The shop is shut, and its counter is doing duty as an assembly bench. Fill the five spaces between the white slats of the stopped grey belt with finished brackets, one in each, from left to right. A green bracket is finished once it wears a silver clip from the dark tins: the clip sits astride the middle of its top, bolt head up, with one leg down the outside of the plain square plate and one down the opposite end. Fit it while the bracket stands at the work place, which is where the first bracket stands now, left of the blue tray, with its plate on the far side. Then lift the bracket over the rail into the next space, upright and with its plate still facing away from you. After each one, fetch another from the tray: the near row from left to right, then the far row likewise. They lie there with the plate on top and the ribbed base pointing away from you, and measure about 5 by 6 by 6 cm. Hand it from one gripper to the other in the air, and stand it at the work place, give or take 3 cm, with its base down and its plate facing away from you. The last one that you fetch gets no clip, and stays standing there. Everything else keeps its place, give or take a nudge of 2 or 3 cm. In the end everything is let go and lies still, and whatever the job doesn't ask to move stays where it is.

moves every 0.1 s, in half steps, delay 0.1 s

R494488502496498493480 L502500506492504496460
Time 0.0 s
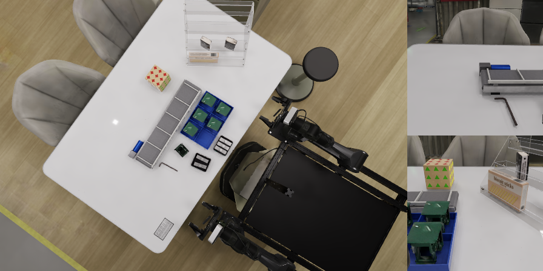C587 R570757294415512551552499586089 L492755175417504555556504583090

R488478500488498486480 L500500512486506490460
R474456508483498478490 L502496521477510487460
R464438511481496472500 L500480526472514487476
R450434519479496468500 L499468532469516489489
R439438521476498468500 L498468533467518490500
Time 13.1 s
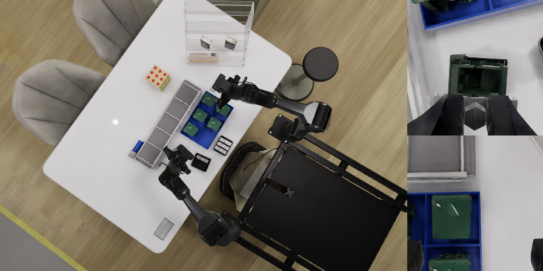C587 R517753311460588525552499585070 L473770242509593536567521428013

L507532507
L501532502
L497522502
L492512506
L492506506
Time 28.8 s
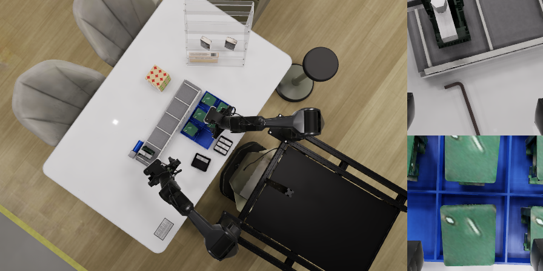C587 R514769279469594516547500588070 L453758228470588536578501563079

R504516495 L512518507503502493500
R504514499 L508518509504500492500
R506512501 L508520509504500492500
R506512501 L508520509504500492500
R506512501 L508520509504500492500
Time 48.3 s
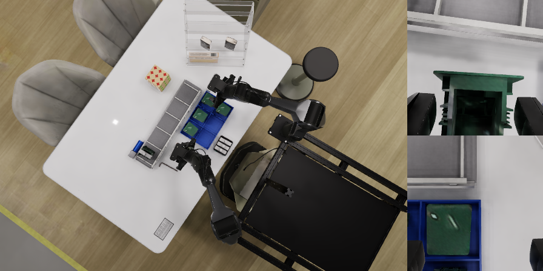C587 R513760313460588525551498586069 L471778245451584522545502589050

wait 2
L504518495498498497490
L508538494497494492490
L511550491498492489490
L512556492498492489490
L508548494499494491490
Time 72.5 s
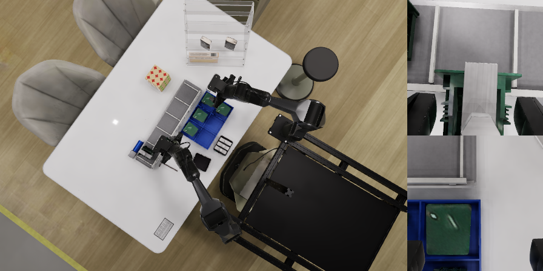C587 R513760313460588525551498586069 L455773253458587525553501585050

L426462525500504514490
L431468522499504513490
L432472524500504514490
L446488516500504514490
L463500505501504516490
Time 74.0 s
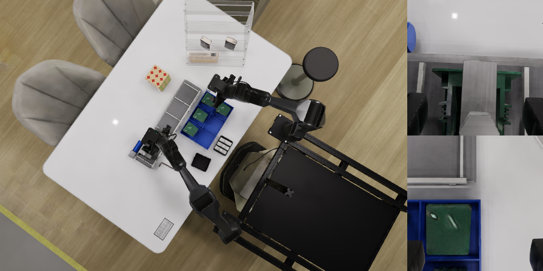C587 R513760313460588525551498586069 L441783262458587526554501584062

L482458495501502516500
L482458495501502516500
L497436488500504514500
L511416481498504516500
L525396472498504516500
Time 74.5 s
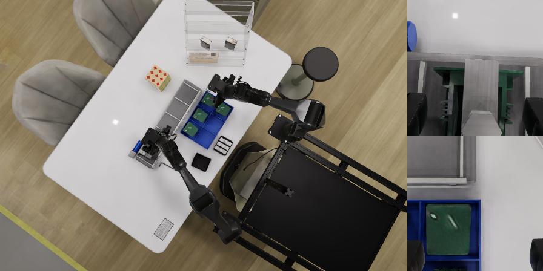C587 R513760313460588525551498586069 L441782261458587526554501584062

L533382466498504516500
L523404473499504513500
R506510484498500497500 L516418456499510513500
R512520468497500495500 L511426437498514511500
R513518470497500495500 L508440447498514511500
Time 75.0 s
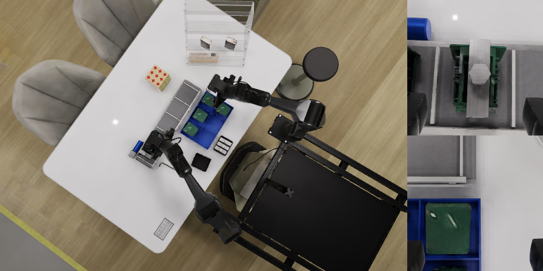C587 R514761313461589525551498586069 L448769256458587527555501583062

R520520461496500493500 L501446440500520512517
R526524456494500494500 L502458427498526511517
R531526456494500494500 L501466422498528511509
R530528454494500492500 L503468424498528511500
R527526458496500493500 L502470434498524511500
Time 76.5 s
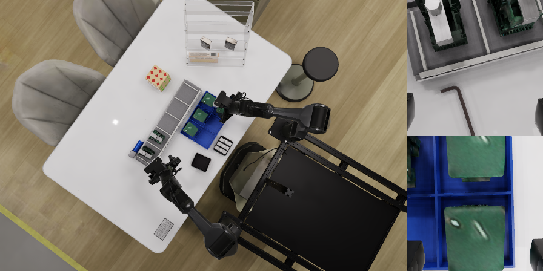C587 R525773296471594518553500585069 L453760230469588536577501563079

R509508489 L502496482496506505500
R507504493 L501496487496504505500
R508504494 L499496491498502504500
R508504494 L499496491
R508504494 L497496492498502504500
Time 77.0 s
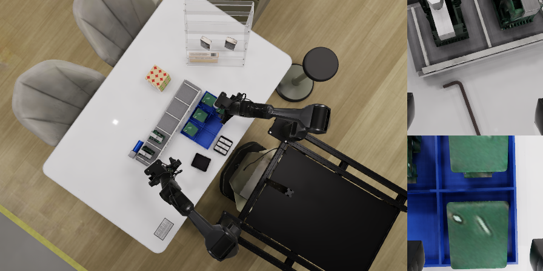C587 R525773295471594518553500585069 L453760228470588537579501562079

R509504496 L497496492498502504500
R509504496 L497496492499502506500
R509504496 L497496492497502507500
R509504496 L497496492497502507500
R509504496 L496496493499502506500
R508504497 L496496493499502506500
R506504498 L496496493497502507500
R503502498 L496496493497502507500
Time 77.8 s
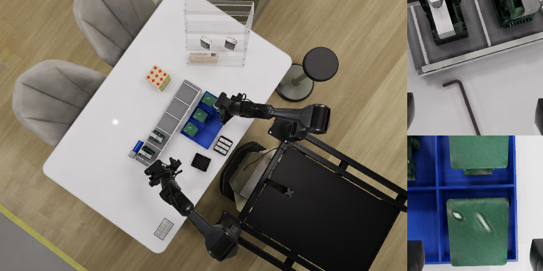C587 R526774295472594518553500585069 L453760228471588536579500562079

L497496492499502506500
L496496493497502507500
L496496493497502507500
L496494493499502506500
L496494493497504507500
L496494493497502507500
L496494493499502506500
R492514510501500504500 L496494493499502506500
R484528520502502511500 L496496493497502507500
R477540523502502511500 L496496493499502506500
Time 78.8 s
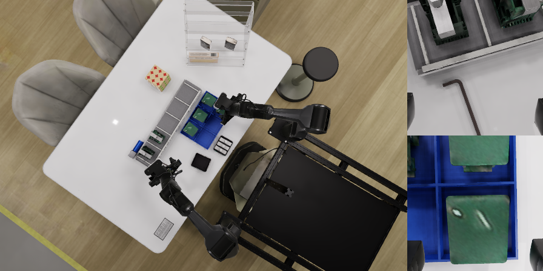C587 R526774295472594518553499585069 L453760228471588536579501562079

R475546524502502511500 L496494493499502506500
R477544520502502506500 L496494493497502507500
R479540516 L497494495499502506500
R481534515 L497496495499502506500
R483530514 L497494495497502507500
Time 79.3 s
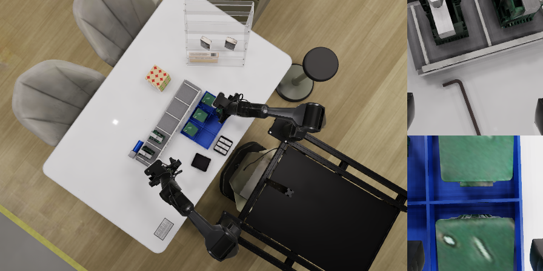C587 R523783298469593519553500585069 L453760228471588536579500562079

R488520510 L496496493499502506500
R490512507 L496494493499502506500
R492504506501500504466 L497494495497502507500
R494502506501500504466 L497496495497502507500
R494502506499500503479 L497496495499502506500
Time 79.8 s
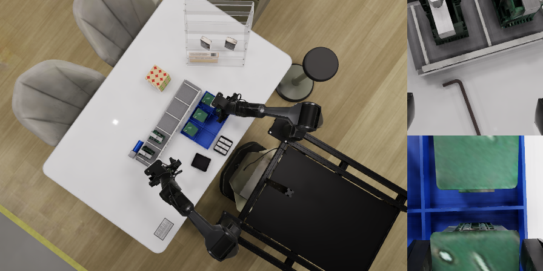C587 R521786298469593519553500585053 L453760228471588536579500562079

R494502506499500503486 L496494493497502507500
R494502506499500503486 L496494493497502507500
R496502505499500503486 L496496493497502507500
R496476505 L496494493497502507500
R495448503 L496494493497502507500
R495422503 L496494493497502507500
R491400504500502507490 L496494493497502507500
R489406502498500508490 L496496493497502507500
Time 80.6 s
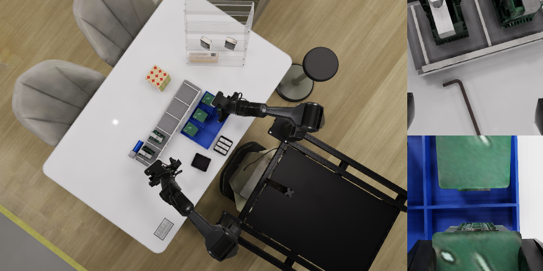C587 R522780299470593520553499585050 L453760228471588536579501562079

R485410488487506506490 L496496493499502506500
R479412475479510504490 L497498495
R481434479482510505490 L498500497
R477458469474514505490
R472478458466518503490
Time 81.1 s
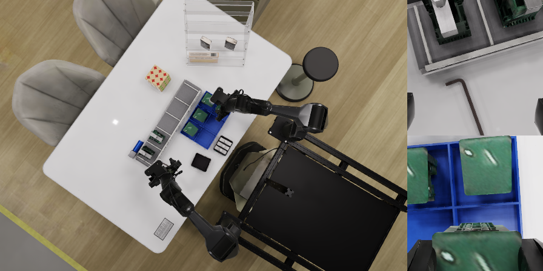C587 R520765296470594514557506582050 L453759227470588536579502562079

R464480449459524503490
R462480446454526504490
R463478443454526504490 L505492504503508508500
R463474443454526504490 L513486506505516511500
R463472443453526505490 L527478508508526516500
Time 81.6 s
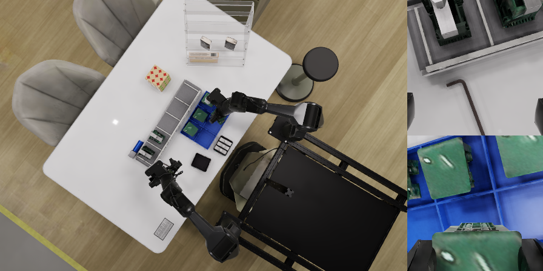C587 R514762287471596495569524568050 L454759227469588537580503560079

R461470442453526505490 L540474510511534517500
R463470440451526506490 L548472511512538518500
R463468440451526506490 L551472512512540518500
R462466439450526504490 L550474510512540518500
R460464440450526504490 L550474510512540518500
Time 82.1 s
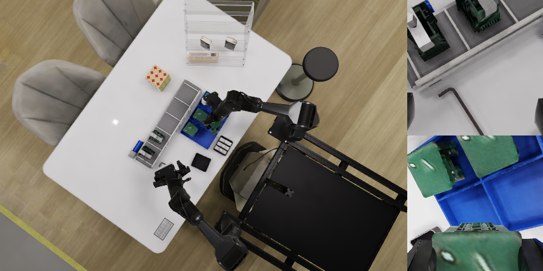C587 R508759277469592475579540546050 L462753227469581550592511539079

R456460438449526507490 L551474512514540517500
R455458436451526509490 L551476512513540516500
R456458433448526508490 L554478512513542513500
R455458432448526508490 L555478511512542511500
R458456432448526508490 L558478512514544510500
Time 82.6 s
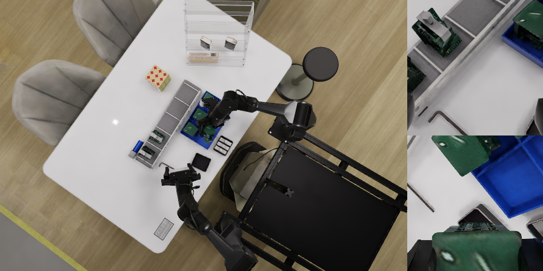C587 R502756268463583458586548518050 L473747228476572565597523510079

R460456433447526506490 L561480512513544508500
R461458434446526505490 L561478512514542507500
R463458440448526505490 L559478514513540506500
R471462452458520506490 L544486512512530500500
R475462459463516505490 L539490512509526496500
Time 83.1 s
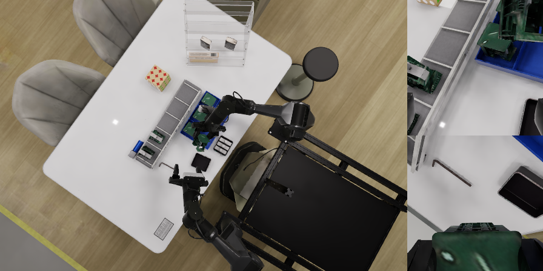C587 R496754258454570445586550491050 L483741228488565575592536484079

R477462462466514506490 L537492512508522494500
R477462465467514505490 L538494513510522493500
R481462467469512504490 L535494513509520492500
R484464472473510506490 L528498513508516490500
R485464474474508505490 L526498514507514488500
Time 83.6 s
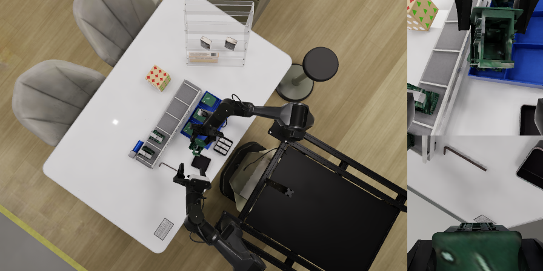C587 R493752254449563441585547478050 L488738228494561579586543473079

R485464474474508505490 L528498513507514488500
R485462474473510506490 L528496513508514487500
R485462474473510506490 L528496513508514487500
R488464479477508505490 L523498513506510484500
R491462482481504508490 L519502514505508482500
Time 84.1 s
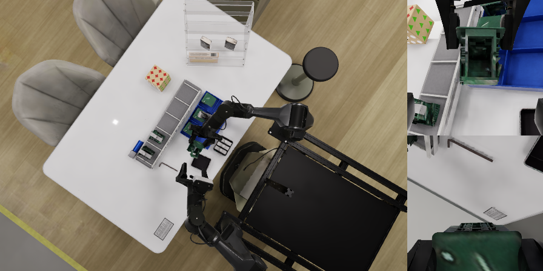C587 R491752252447559439584545470050 L490736228498559580582547467079

R493464486483502507490 L516504513504506481500
R496464486484502505490 L514504514505504482500
R496466486486502507490 L514502514505504482500
R496466486486502507490 L514502514505504482500
R496466486486502507490 L512502514505502482500
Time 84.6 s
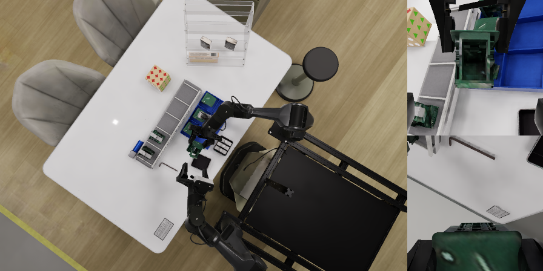C587 R491752251446558439584545469050 L491736228499560580582547466079

R496464486486500507490 L514502514505504482500
R495462484486500507490 L514502514505504482500
R495462484486500507490 L513504516505502482500
R494462487486500507490 L512504514505502482500
R494462487486500507490 L512504514505502482500
R493462486486502507490 L512504514505502482500
R500500500500500500490 L500500500500500500500
hold
R499494496
R497482492492500503490 L504508509502502489500
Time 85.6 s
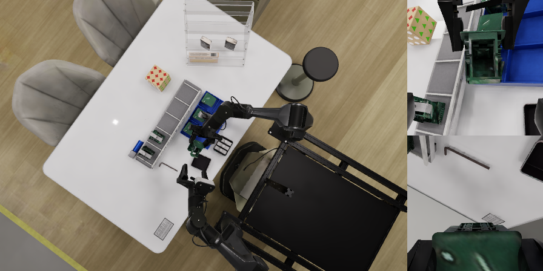C587 R491755252448562441585544471050 L490735227495560580579551466079

R495474489489502505490 L505508511503502486500
R495472489489502505490 L505508511501502487500
R495472489487502506490 L508510512501502487500
R497470488487502506490 L508510512503500486500
R497470488489502505490 L505508511503500486500
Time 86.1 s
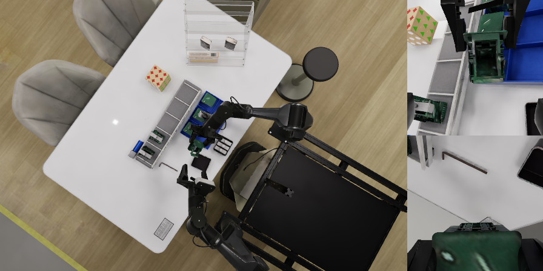C587 R491756253448563442585544472050 L490735227495560580578552466079

R494468487487502506490 L504508509501500487500
R494468487487502506490 L505506511501500487500
R494468487487500506490 L505506511503500486500
R494468487487500506490 L503506512503500486500
R494468487487500506490 L503506512501500487500
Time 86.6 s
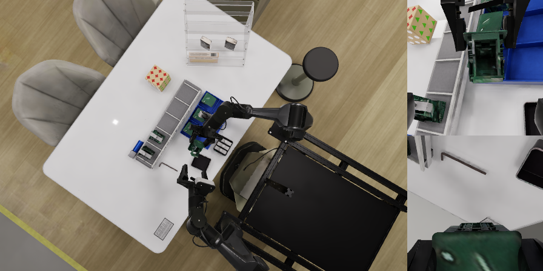C587 R492756253448563442585544471050 L490735226495560580579551466079

R494466487488502508490 L505506511501502487500
R494466487488502508490 L505506511501500487500
R493468490490502507490 L503506512502502489500
R495470489490500507490 L503506512502502489500
R495470489490500507490 L505506511502502489500
R495470489490500507490 L505506511501500487500
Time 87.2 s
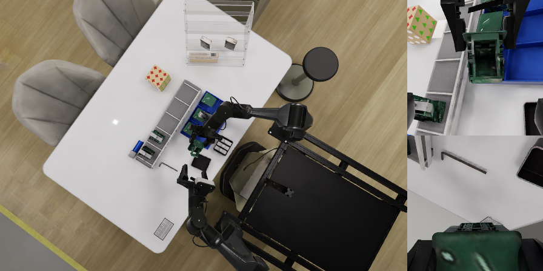C587 R491756253448563442585543471050 L490735226495560580579551466079

R495470489490500507490 L503506512501500487500
R495470489490500507490 L503506512503500486500
R496472493492502506490 L503506512502502489500
R496476493494500506490 L503506512502502489500
R496476493494500506490 L505506511502502489500
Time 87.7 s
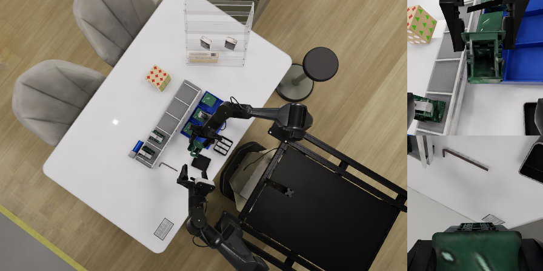C587 R491756252448562441585543470050 L490735226495560580579551466079

R496476493494500506490 L505506511501502487500
R496476493494500506490 L503506512501500487500
R496476493494500506490 L503506512501500487500
R496476493494500506490 L505522533503500483500
R497478495495500503490 L506538556506500480500
R499482496 L509550571507500474500
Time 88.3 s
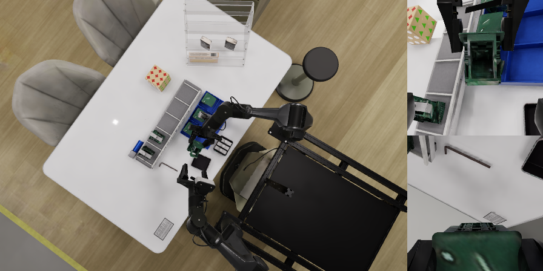C587 R491755252447560440584544469050 L491736228496560580579551466079

R501488497 L512554576507500471500
R503492498 L514550572508500473500
R503492498 L515544569508500476500
R503494498 L513536563507502481500
R503494498 L511530557505502485500
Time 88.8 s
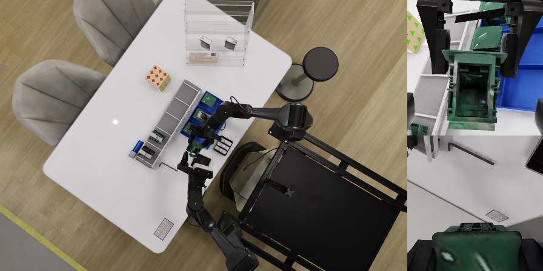C587 R490754252446560440584545469050 L491745241501557582584544469079

R503494498 L511522550503502491500
R503494498 L512516547504502492500
R503494498 L511504536504504492500
R503494498 L511498524506504491500
R503494498 L513494516505504489460
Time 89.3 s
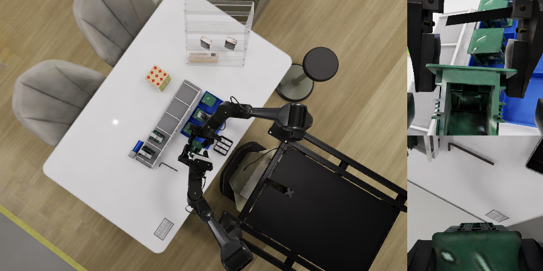C587 R490754252446560440584545469050 L491751247501557582585543469079

R503494498 L514492514503504491460
R502496499 L513492513503504491470
R499496498 L515494512503504491486
L517496511503504491486
L515496512503504491485
